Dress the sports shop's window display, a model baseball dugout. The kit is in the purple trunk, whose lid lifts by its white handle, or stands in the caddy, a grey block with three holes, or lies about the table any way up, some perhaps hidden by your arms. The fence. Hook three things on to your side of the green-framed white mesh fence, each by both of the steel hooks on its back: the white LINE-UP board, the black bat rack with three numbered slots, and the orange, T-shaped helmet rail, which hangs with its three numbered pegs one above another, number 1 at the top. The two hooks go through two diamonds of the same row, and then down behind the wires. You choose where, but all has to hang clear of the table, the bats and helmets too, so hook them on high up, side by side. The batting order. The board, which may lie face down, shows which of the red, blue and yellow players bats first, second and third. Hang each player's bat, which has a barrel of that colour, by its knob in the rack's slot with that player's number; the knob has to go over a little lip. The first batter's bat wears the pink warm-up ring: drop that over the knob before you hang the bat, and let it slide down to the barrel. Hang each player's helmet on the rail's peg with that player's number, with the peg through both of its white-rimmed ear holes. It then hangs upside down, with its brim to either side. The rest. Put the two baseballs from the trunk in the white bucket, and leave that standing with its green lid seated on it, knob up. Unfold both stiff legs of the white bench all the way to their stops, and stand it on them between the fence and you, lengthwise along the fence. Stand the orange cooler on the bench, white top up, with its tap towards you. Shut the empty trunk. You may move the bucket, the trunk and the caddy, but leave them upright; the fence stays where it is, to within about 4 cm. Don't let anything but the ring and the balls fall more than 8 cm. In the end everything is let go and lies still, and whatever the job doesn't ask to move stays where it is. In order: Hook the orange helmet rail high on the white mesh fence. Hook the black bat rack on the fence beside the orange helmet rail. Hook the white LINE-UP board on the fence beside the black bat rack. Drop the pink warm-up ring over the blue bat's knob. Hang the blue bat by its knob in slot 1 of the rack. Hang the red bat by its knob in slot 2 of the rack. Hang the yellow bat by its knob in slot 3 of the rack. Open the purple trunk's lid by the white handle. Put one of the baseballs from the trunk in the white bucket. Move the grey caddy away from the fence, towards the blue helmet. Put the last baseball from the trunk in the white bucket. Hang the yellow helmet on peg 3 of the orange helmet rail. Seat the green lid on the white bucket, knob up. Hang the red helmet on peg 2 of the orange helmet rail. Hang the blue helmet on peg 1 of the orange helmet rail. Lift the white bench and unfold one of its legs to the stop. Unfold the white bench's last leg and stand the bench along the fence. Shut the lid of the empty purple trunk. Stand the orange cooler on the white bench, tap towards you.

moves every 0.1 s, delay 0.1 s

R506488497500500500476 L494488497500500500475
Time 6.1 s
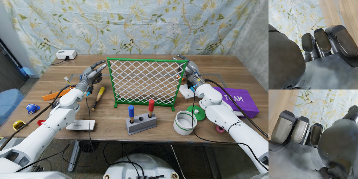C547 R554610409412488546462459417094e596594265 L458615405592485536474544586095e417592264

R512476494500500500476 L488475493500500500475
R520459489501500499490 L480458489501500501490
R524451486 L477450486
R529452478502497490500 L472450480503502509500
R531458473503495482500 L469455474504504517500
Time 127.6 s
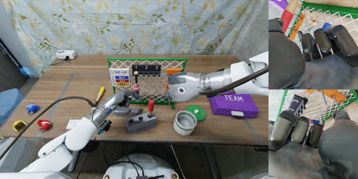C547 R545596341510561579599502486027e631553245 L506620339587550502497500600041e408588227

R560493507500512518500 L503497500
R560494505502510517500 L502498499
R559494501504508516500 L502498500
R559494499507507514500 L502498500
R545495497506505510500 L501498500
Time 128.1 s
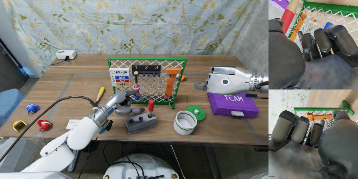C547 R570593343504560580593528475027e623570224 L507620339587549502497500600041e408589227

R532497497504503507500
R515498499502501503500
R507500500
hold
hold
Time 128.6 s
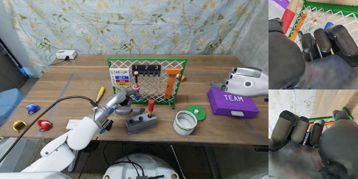C547 R581593342502556583589536473027e619572216 L507619339587549502498500600041e409589228

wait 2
L507505500
L513509500
L515512499
L512512500
L509509500
L508508500
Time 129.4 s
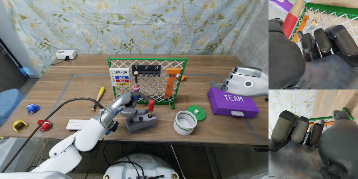C547 R581592342502556583589536473027e619572216 L512622339587548502498500600041e412591229

L507507500
L507507500
L506507501
L506507501
L503505500
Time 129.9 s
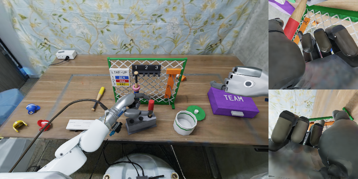C547 R581592342502556583589536473027e619572216 L516624339588548502498500600041e414593230

L501503500
L500503500
L500503500
L500503500
L500503500
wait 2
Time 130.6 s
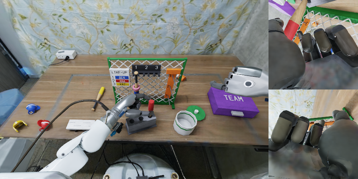C547 R581592342502556583589536473027e619572216 L516625339587549502498500600041e415593230

L500500500500500501460
L500500500500500501460
L500499499500501500483
L500500499500501500483
L499500500500500500483
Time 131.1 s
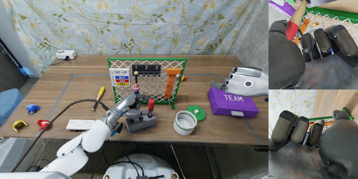C547 R581592342502556583589536473027e619572216 L517625339587549502498500600020e415593230

hold
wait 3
L500491500
L500482500
R488493500499500510500 L501463500
R476486500498500519500 L500450500
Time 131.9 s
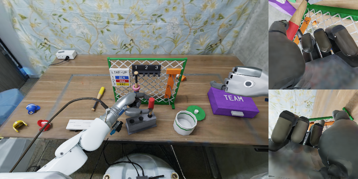C547 R579591342499557582587541473027e617574216 L516619339587550502498501600020e414593229

R464481502497501529500 L498440500503500495490
R455476503496501535500 L496440501504500490490
R451476502495500537500 L492442501506499482490
R450476502496500537500 L490441502508498476490
R449476502496500538500 L489444503511494476490
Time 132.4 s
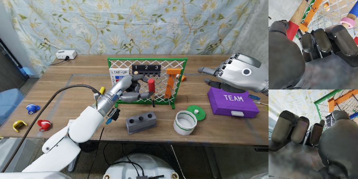C547 R558578342467552579549581468027e606584217 L514589339596527505496493600020e415592226

R447476501495499539500 L489447504512491479490
R445474501495498539500 L491446503514489479490e524511494
R443474500496499538500 L492446502515487479490
R442473499496499539500 L486448501517490478490
R442471498496498540500e439513493 L478450501518493476490
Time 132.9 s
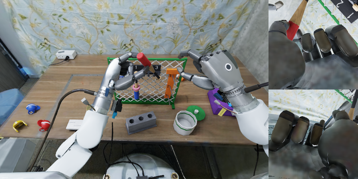C547 R534564343440525576489591461027e584596215 L508561340596486526471473592020e425597225

R454478498497498531500e454506495 L479465503515496481490
R465486498497498521500 L486478502511498487490
R482495499498499510500 L494491502505500494490
R492499499499499503500 L499498501
R498502500
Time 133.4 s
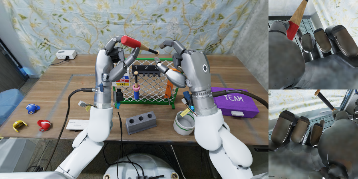C547 R520557342434507575461582458027e567599213 L500550341589463525461465585020e432601231

hold
hold
hold
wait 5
R494501507
R489502512
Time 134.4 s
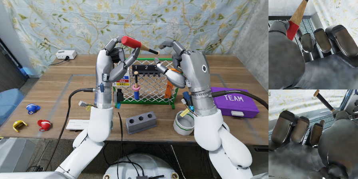C547 R519559343434508574462582457027e567599214 L501550341590463525462465586020e432601232

R488500513
R490499511
R492499509
R494499508
R495499507
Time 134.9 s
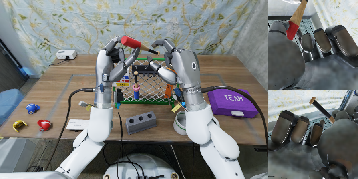C547 R515559348434508574462582457027e564601218 L501550341590463525462465586020e432601232

R495499506
R495499506
R495499506
R497498505
R499498502
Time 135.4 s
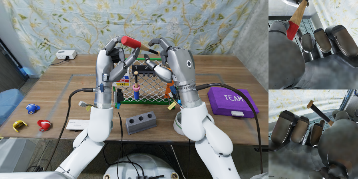C547 R512560350433508574462582457027e563602221 L501550341590463525462465586020e432601232

R500498501
hold
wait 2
R501499500501499500471
R501500500501499500471
R501500500500500499495
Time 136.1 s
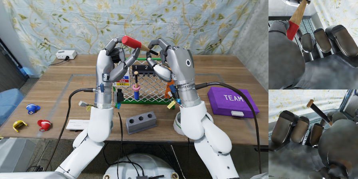C547 R512559350433507574462582457006e563602221 L501550341590463525462465586020e432601232

hold
hold
hold
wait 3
L500500500500499500526
L500500501500499500526
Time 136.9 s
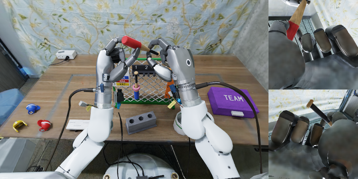C547 R512559350433508574462582457006e563602221 L501550341590463525462465585021e432601232

L499499501500500500521
L501500500
hold
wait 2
L496502498
L491504497
